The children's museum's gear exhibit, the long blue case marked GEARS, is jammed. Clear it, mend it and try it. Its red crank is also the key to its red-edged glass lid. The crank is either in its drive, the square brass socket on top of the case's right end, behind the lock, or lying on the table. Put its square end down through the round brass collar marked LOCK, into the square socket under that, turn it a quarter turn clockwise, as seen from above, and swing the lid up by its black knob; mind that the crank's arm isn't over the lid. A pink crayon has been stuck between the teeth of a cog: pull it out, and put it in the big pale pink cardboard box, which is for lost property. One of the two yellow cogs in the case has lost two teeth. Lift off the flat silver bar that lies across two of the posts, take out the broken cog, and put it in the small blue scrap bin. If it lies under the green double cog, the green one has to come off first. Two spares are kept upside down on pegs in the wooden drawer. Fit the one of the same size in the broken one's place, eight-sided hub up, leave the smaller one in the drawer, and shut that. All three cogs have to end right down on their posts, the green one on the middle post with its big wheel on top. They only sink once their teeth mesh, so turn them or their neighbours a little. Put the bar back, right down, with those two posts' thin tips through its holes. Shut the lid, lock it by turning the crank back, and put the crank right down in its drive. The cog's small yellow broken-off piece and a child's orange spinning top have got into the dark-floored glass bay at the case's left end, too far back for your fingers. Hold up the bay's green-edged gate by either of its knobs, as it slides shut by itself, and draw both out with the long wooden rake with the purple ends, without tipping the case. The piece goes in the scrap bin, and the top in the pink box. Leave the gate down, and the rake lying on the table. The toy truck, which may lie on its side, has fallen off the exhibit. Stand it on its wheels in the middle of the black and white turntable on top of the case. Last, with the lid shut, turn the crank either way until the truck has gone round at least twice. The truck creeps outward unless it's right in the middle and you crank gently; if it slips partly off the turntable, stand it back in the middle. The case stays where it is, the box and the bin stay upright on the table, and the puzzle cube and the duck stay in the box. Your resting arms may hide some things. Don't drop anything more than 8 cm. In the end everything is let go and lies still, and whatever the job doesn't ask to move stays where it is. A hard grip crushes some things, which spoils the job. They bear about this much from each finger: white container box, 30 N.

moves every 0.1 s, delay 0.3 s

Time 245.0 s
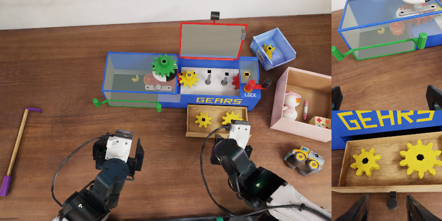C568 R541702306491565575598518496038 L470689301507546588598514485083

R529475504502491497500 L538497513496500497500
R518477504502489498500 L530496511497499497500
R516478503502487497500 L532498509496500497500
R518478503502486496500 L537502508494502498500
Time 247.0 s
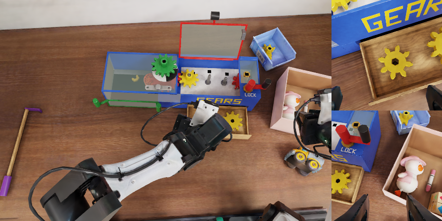C568 R591673314486568572599503517038 L525701315516578561594508466083

R495494500503496502500 L543508506492503499500
R495494500503497502500 L535508503493503499500
R495494500503497503500 L530506503495503499500
R496495500502498502500 L525504504496502499500
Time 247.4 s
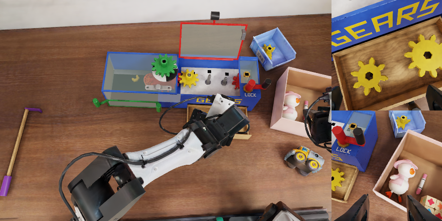C568 R593672314484567573598500521038 L534702318517581556593506463083

R498496500 L524504504496502499500
R499498500 L520505503496502499500
L518505502497501500500
L515505501
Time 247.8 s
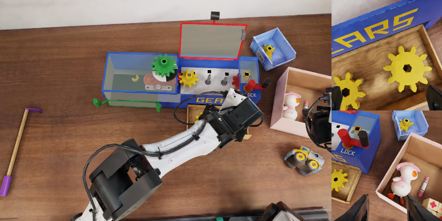C568 R592670314482565573597501524038 L543703320519584551592503460083

L514505501498501500500
L513505500
L513505500497501500500
L511505500
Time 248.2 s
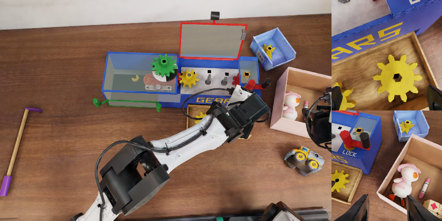C568 R592670314481565574597501524038 L547704322520585549591502459083

L509504499
L506504498
L505504498
L504505498
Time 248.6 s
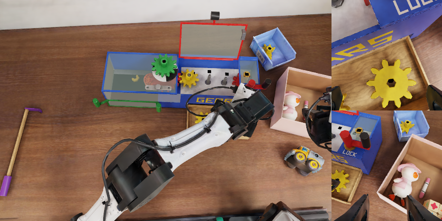C568 R592670314481565574597501524038 L550704323520586547591501459083

L504505498
L503504498
L503503498
L502500499
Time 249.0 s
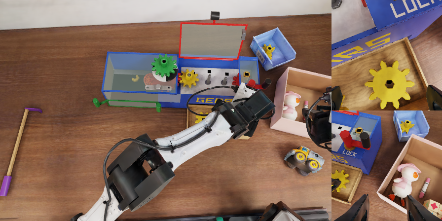C568 R592670314481565574597501524038 L550704323520586547591501458083

hold
hold
hold
hold
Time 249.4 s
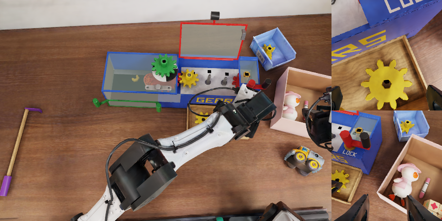C568 R592670314481565574597501524038 L551705322520586546591501458083

L499510500
L499518499500500501500
L497525498
L494525496498501503500
L493525495498501504500
L494522497498501503500
L495521497
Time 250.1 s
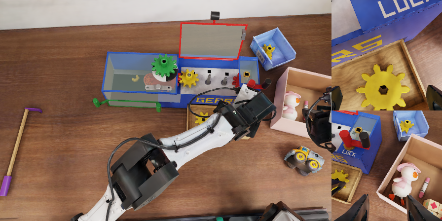C568 R592670314481565573597501524038 L552708323521586547591500458083

L494522496
L494521497
L495519498499500502500
L497518499
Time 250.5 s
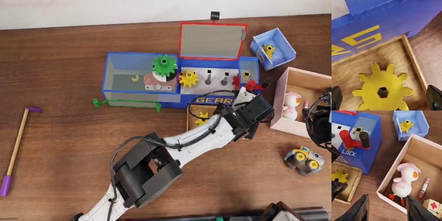C568 R592670314481565573597501524038 L552711323521586546591500458083

L497517499500500501500
L496514499
L495511498
L494510497
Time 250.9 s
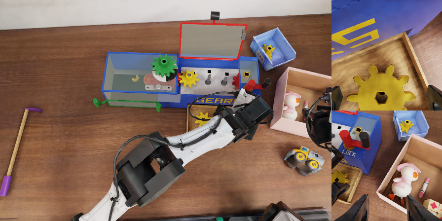C568 R592670314481565574597501524038 L553714323521586546591500458083

L494510497
L494510497
L494510497
L495508497
L496505499
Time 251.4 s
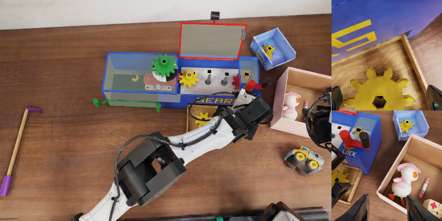C568 R592670314481565574597501524038 L553715324522586547591500458083

L498502500
hold
hold
hold
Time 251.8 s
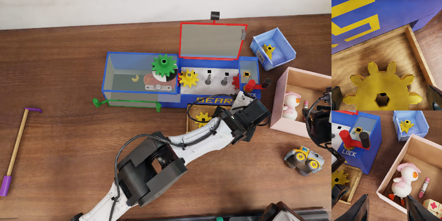C568 R592670314481565574597501524038 L552717323521586546591500458083

L499500500500500501473
L499500500500500501473
L499500500500500500486
L499500500500500500487
L499500500500500501487
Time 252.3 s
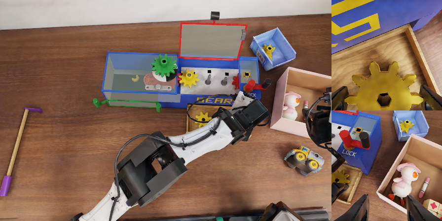C568 R592670314481565574597501524038 L552717323521586546591500458069

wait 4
L502485502501500499490
L505470504502500497490
L508459506504500495490
L510451507505500493490
L508447506505500493490
L508440506505500493490
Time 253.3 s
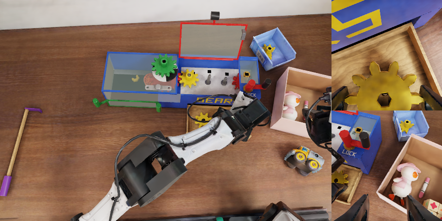C568 R592670314481565574597501524038 L551717322519587545591501458069

L508435507505500492490
L511432508506500491490
L510432508506500491490
L502440511505497488490
